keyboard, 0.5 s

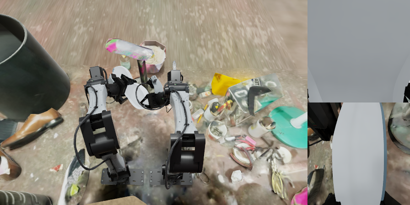R -29 724 408, -74 65 18, 64 59 49, 29. L -100 749 500, 71 55 43, 36 -82 45, 86. Camera 916, 2 87 49, 100 -2 0

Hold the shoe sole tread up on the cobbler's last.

R> x29 L> a2 r1 z12
